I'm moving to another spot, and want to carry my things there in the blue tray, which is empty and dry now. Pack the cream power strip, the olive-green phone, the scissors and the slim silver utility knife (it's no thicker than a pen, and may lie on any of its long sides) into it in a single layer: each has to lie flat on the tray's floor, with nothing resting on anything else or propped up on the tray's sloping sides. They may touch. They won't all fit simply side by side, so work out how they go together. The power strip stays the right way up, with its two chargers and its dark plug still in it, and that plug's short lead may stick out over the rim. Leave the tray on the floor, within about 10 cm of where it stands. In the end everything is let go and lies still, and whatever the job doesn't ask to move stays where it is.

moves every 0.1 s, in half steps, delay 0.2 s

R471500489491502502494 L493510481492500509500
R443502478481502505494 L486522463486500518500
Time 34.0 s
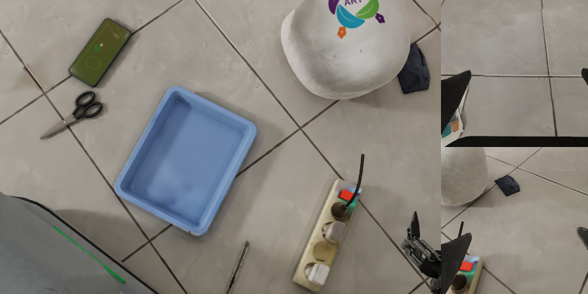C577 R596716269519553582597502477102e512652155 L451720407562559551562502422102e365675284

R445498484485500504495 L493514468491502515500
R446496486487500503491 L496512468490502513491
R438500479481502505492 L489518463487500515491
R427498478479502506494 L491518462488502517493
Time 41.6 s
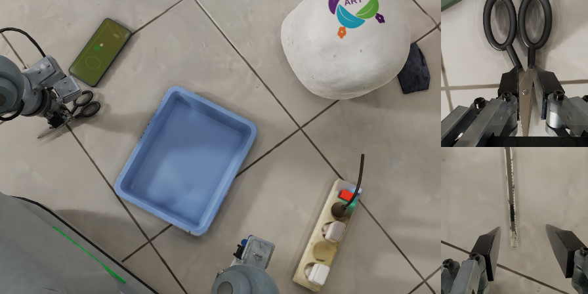C577 R510761239498600503592503460048e543638168 L419771331511599509556501417014e346637332

L584480478498488497490
L558486490500492497490
L557492492502492499490
L565496485500488500490
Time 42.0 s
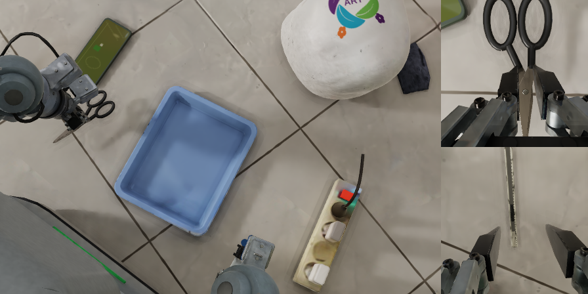C577 R510761239498600503592503460048e543638168 L431765328511599510562501421014e349640332

L584496481499486496490
L558496493500490497490
L554498491502490499490
L564498491502488499490
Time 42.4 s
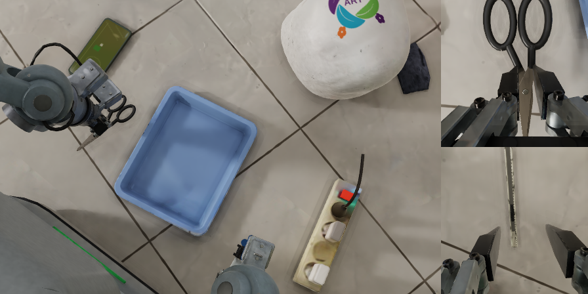C577 R510761239498600503592503460048e543638168 L444765324511599510568500427014e358649330

L579496482500488497490e561542494
L555496493502490499490
L554498491500490500490
L560500486500488500490
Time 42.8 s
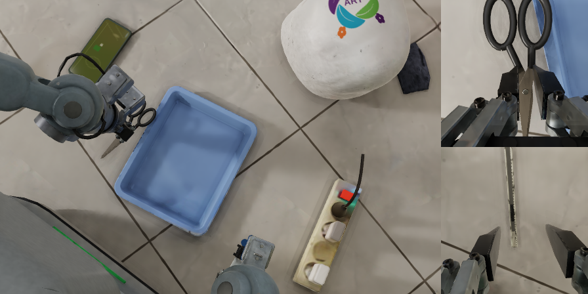C577 R510761239498600503592503460048e543638168 L454764322510599512573501432014e366655329

L579496484500486497490
L554498491500490500490
L552498492500490500490
L564500491500488500490
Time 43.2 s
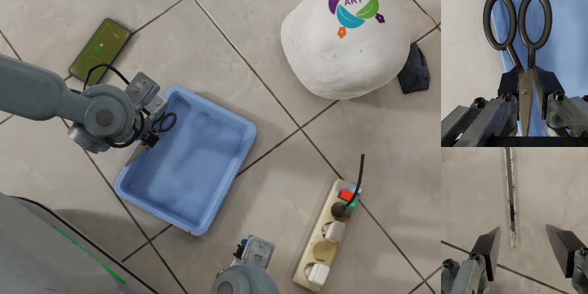C577 R510761239498600503592503460048e543638168 L466764318509599512578501438014e376662326

L578498483499486498490
L554498491502490499490e544524476
L551498494502490499490e544520476
L559500488500486500490
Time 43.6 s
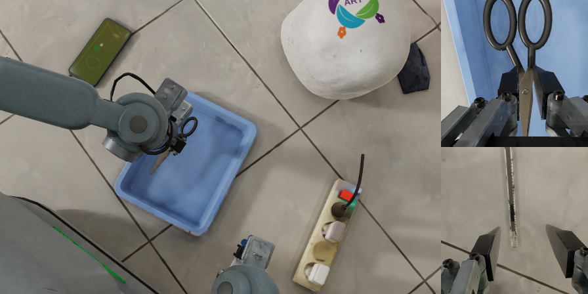C577 R510761239498600503592503460048e543638168 L478764315508599513583501444014e387667322

L569498482499486498490
L547498492500490500490
L535500496500492500490
L536500495500492500490
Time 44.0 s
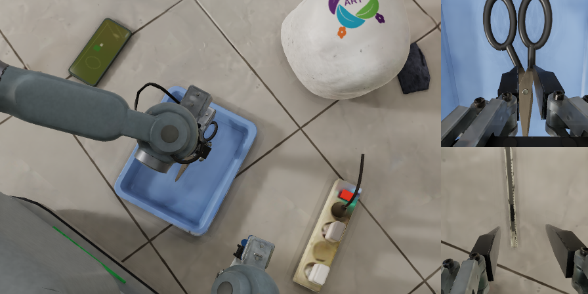C577 R510761239498600503592503460048e543638168 L489764312508599514587500450014e398671317

L538496493500494500490
L530496497500494500490e536494505
L522498498e529490511
L518498501500498500490
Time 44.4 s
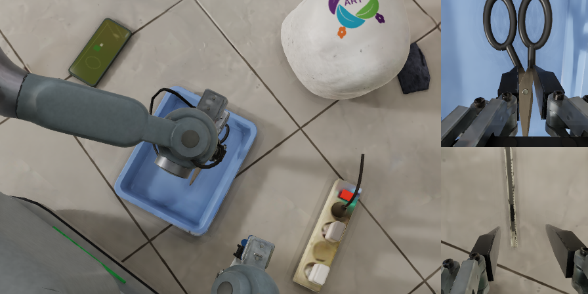C577 R510761239498600503592503460048e543638168 L495765310507599514589500454014e404672315

L516498495
L518498497500496500490
L519498495
L518498497500496500490e524490512
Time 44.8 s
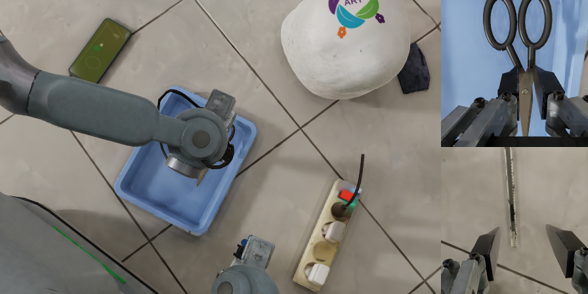C577 R510761239498600503592503460048e543638168 L498765310506599514590501456014e409671316

L511498501e519486518
L508496504
L504498499
L502498496
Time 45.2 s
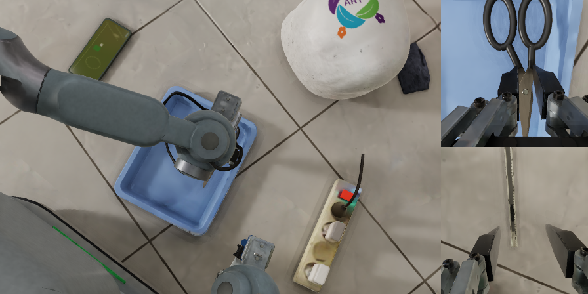C577 R510761239498600503592503460048e543638168 L501765310506599514591501458014e412669317

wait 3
R492520503 L503514498
R486536508 L503526498
R480538510 L498532501
R488524507e512510529 L496522501
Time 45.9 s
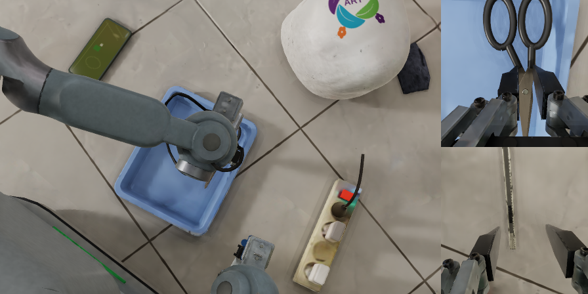C577 R510764240498600503592502460048e543639168 L502766309506599514591500458014e413669317

R494520505e522502531 L497516500
R500520503 L500514500e509494508
R500520500 L497516500e509492511
R495518504 L499512506
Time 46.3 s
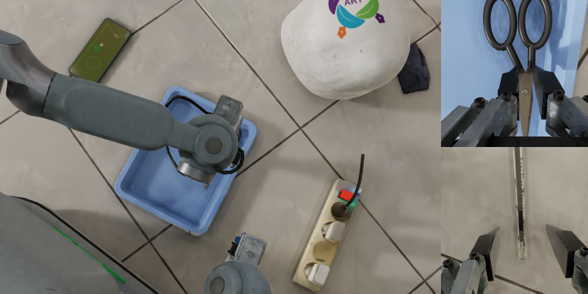C577 R508769241498600503592503460048e543643173 L502770309506599514591500458014e414670316

R495514504e510502520 L500510503
R495512504e516500523 L500510500
R498514501 L498512501
R500514500 L498512501
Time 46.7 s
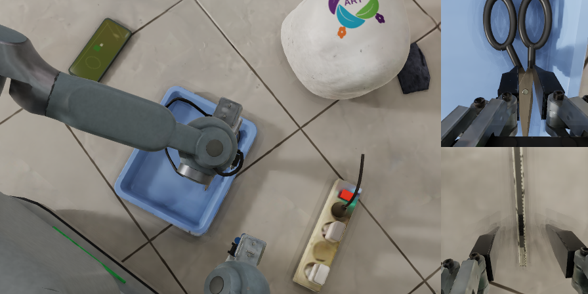C577 R508772241498600503591503460048e544644175 L502772309506599514591501458014e415669317

R497508502498498501460 L498508501500500500514
R495502506501498502460 L500504500500500500510e505496506
R500504503500500500463 L500502500500500500508e505496506
R498500501500500500482
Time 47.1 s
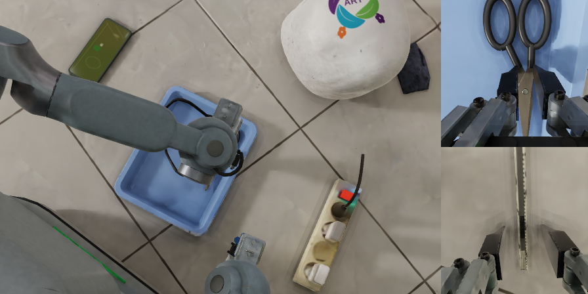C577 R508774241498600502592503460027e545644177 L501774309506599514591500458019e416669317

R498498501500500500491
R498498501500500500491
R498498501501500502491
hold
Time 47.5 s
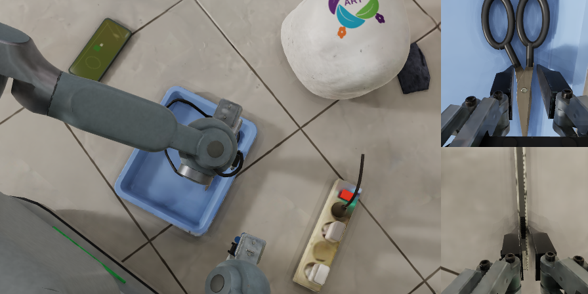C577 R508774241498600502592503460009e545644177 L502774309506599514591501458023e416669317

hold
R495500504
R497500502
hold
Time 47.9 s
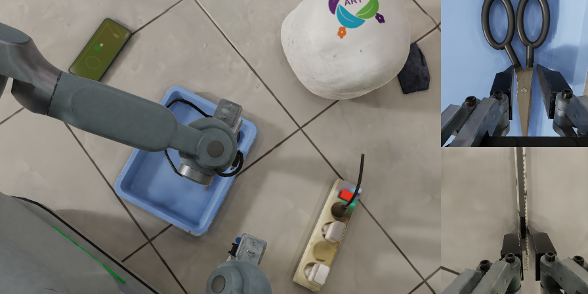C577 R508774240497600502592503460009e545644177 L502774309506599514591501458023e416669317

hold
hold
hold
R498500501500500500515
R498500501500500500515
R500500500500500500513
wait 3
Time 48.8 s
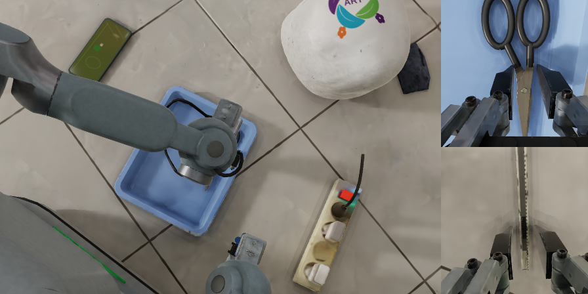C577 R508774241497600502592503460023e545644177 L502774309506599514591501458023e416669317

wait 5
R500502500
R500506500
R500504500500500500476
R497502500500500500476
R499502498500500500486
R497502500500500500491
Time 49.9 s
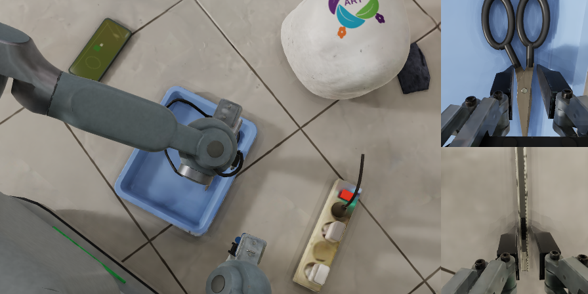C577 R508774241497600502592503460012e545644177 L502774309506599514591501458023e416669317

R498502501500500500491
R498502501500500500491e506498508
hold
hold
R500502497
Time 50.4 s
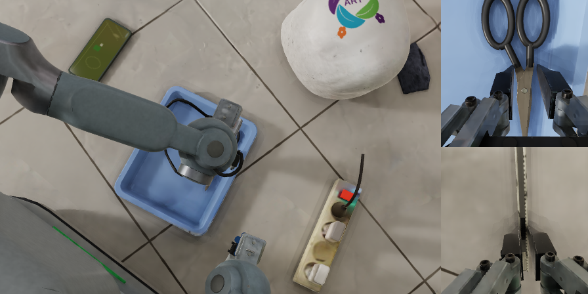C577 R508774241498600503592503461009e545644177 L502774309506599514591501458023e416669317

R500502497
R500502497
R500502497
R500502497
R500502497
R500502497
R500502497
R500502497
R500502497
R500502497
R499478498 L498466501
R498456501 L497432502
R499456508 L485434519499502498508
R499468518 L467454533496502498508
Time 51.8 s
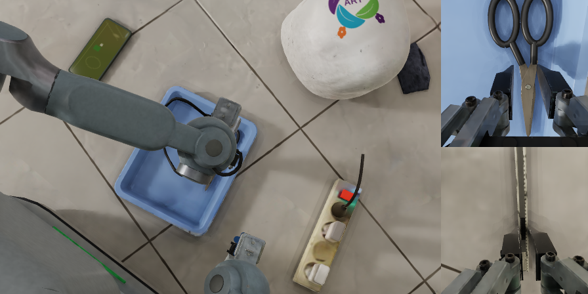C577 R507772241497600502592503460009e546643177 L500770309505599514591502458023e414668319

R499476518e517490515 L451470545497502502506
R496480531500502500491e515500526 L451480545497504500511
R493484540 L454490545497504500510
R486488551502502499491 L445498547496502501506
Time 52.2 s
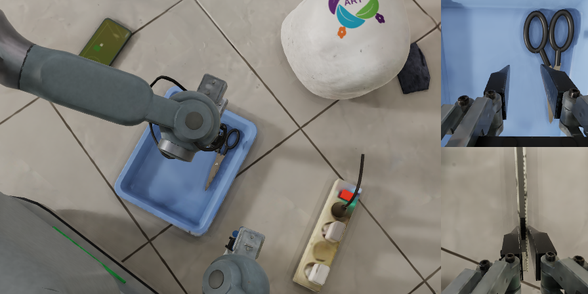C577 R506766243497600502591503460009e548641178 L493762316505599512590501457032e406665326

R491492535 L469496532
R494494535e508508529 L466496534498502501510
R493496540500502500491e509512538 L460498536496504501510e462476527
R491498550 L445500553497502502507
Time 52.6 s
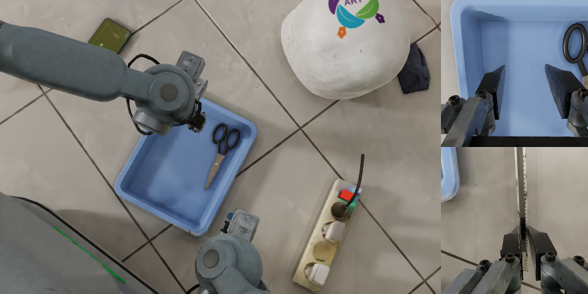C577 R504764250498600502591503459009e548645183 L483762324504599510589501455041e396661332

R494498532 L463498537
R495498529500502500491 L466498528498502501509
R494500538e505510539 L458498535496504501509
R491498550502502499491e507512548 L442500552497504502506
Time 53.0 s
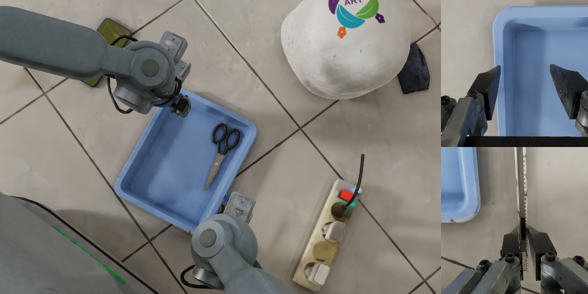C577 R502764257497600502591503458009e548647189 L475762332503600508589501454050e389657336

R497498532 L464498535
R494500528 L467498533497502500510
R493502533500502500491 L460498536497502500510
R490500546 L442500555498500501507
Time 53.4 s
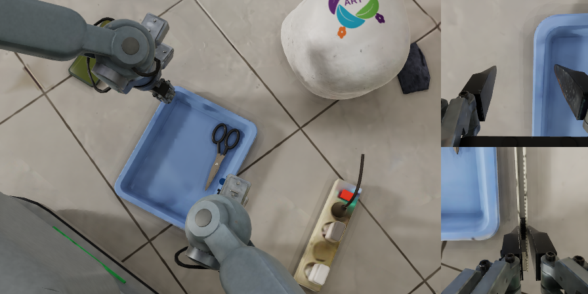C577 R501764265498600502590503457009e549650196 L466763340502600506587501451059e381652339

R497498532e508500537 L466500534
R499498528500504500491e511496540 L465498537498502501510
R498498530 L458498540497504502509
R493498536 L440500556498502504506
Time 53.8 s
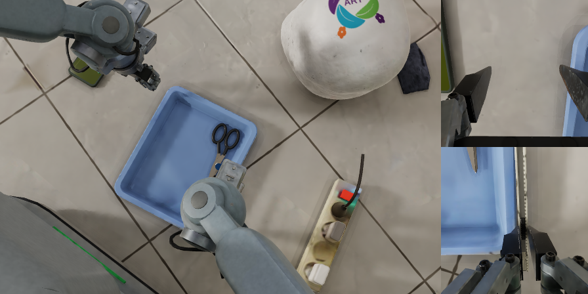C577 R499764271497600502589504455009e548652202 L457763347502600504587500450068e375648340

R496500524 L463500537
R497500522 L463500537498502501509
R498498527500502497491e503500533 L458500540496504501509
R496496531e505498536 L445500553500500503506e482462519
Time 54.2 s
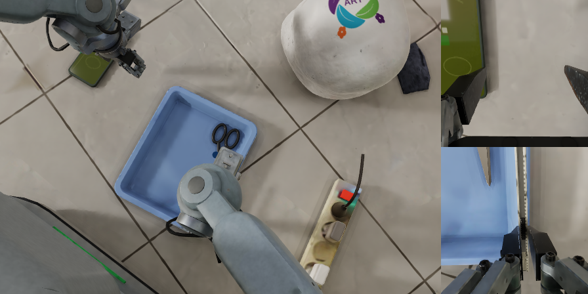C577 R497764276497600502589503455009e548654207 L448763355501600502586500448077e370643342

R499498518 L466500534e495468519
R500500513 L471500525500502503506
R498500514 L473502521497502502506
R498500514 L470502526498502501505
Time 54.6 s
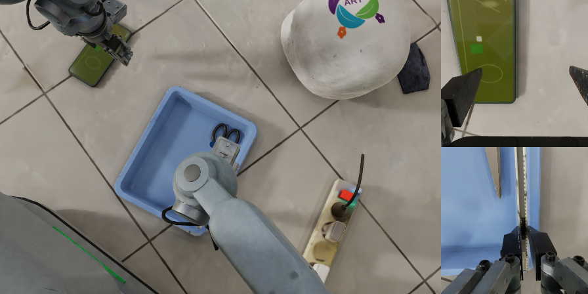C577 R496764281498600503589503454009e548654212 L441763363500600501585500448084e367638345

R500500513500502500491e507492519 L476502521e500476513
R500498510e509490521 L481500515e505474516
R502498509 L485500514
R498500507 L486500511
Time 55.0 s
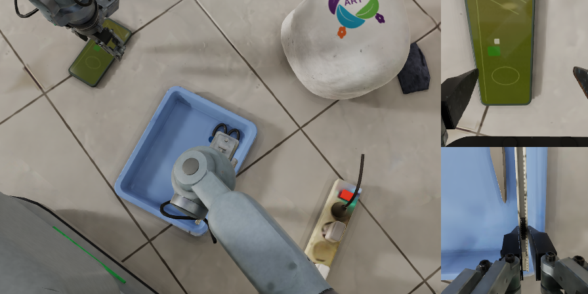C577 R496764283498600502588503453009e548654215 L436763366500600499584500446090e366635346

R498500507 L486500511498500501500
R499498508 L486500511e508482514
R499498508 L487500513e509478515
R501498507e507492515 L487500510
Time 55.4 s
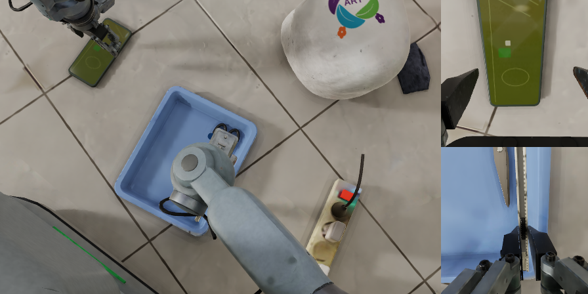C577 R495764284498600503588503453009e548654217 L434763368500600499584499446090e366632347

R501500504e507492512 L492500503
hold
hold
hold
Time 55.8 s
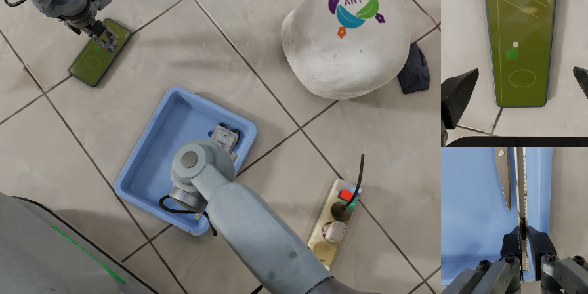C577 R495764285498600502588503453009e548653219 L433764370499600499584500446090e367630349

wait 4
R502514499 L498520501
R502526499 L497534500
R503530498 L493538498
R501522494 L494526499e523502507
R501518494 L497522502e526498510
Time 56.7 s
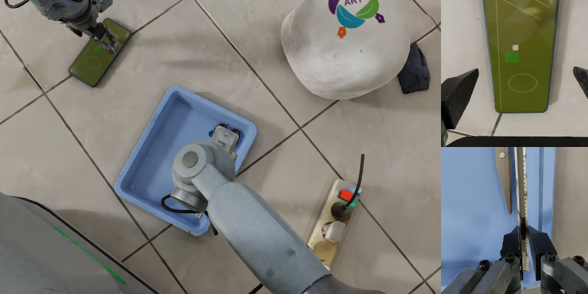C577 R496767286498600503588503453009e548654219 L432767370500600499584500446090e368631349

R500516497 L498518504
R499516496 L498518501
R499514496 L500516500
R499510496 L500512500
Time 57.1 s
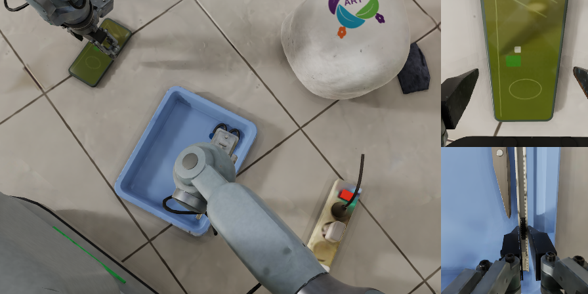C577 R496770286498600503588503453009e547655220 L432772370499600499585500447090e372632350

R500510497e503496510 L500512500e522496508
R499512498e501496512 L500514500e525496509
R502512499 L500514503
R502506499500500500514 L498508504500500503460
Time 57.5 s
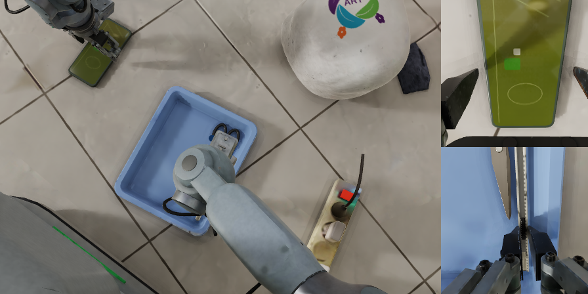C577 R495772285498600503588503453009e546655221 L432774369500600498585500447090e374632350

R502502499500500500507 L500502503500500503460
R502500499500500500505 L500500500500500500460
L500500500500500500460
L500500500500500500460
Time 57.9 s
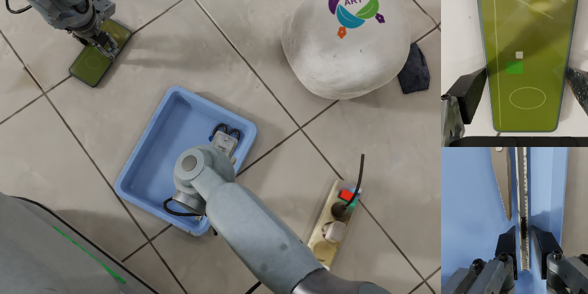C577 R495773285498600503588503453017e546655222 L432775370499600498585500447074e376632351

L500500500500500500460
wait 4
R502472499 L505470496
R502444499 L507440492
R512438503 L529444472
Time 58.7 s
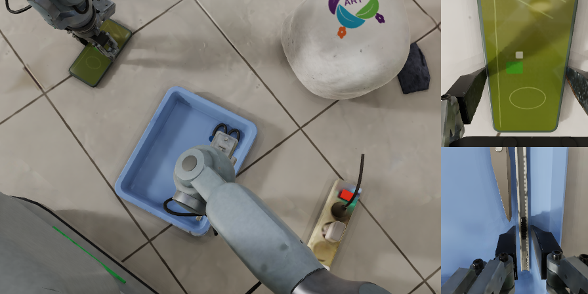C577 R495772285498600502588503453016e547654221 L431775370498600498585501447074e375632351

R521446501 L548462451
R528454496 L551476438
R538462493500500500512 L549486439499500498490
R548468491500500500512 L549494439
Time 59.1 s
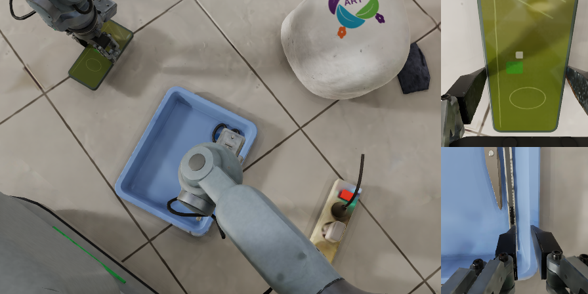C577 R499762284498600502588503453016e551649218 L435766363498600499585501447074e373629352

R559472488502500499509 L550498434499498498490
R556476487503500500512 L547498433
R557480486501500502510 L547498436
R560482486500500500507 L548498435
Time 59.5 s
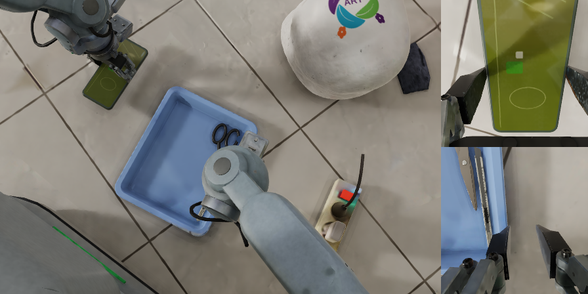C577 R509757280498600502588503453029e556643212 L444765352498600499586502448074e377632352

R561480488502500499511e524454482 L547498436499498498490
R559480488502500499510e523452484 L547498436
R558482483500500500506 L547498436
R557484482500500500511 L547498436
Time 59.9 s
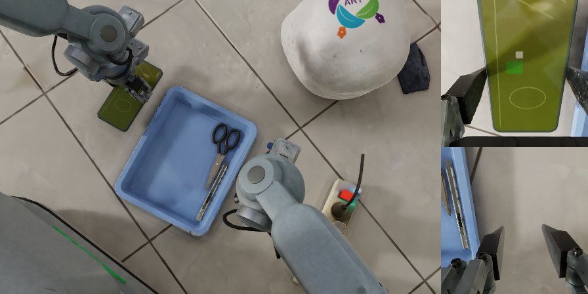C577 R521753277498600503588503453042e561635206 L453765340498600499586501449074e383636350

R559482482500500500509 L547498436499498498490e527538479
R559482485500500500507 L547498436e527540476
R563482487500500497511e515456486 L548500435
R563482487500500497509e514456489 L547498436
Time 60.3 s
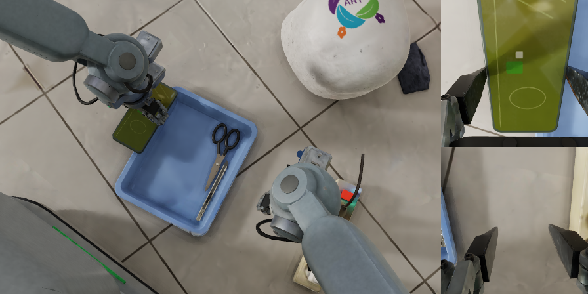C577 R532750273497600502589503454054e564627201 L461765327498600499587501450074e390642348

R562482482500500500506 L546498439499498498490
R558484483500500500509 L544500439
R555486486500500497508 L542500443500498500490
R543488490500500500505 L536500449e529532472
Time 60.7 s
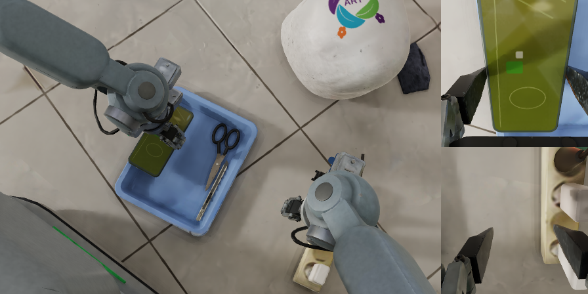C577 R544746269497600502589503454064e566619197 L470765315498600498587501451074e397648344

R526492495e509472505 L524500469e514522479
R526494498502502499505e511470511 L519500475
R525494493500500497505 L520500480500496500490
R525494493 L523498474
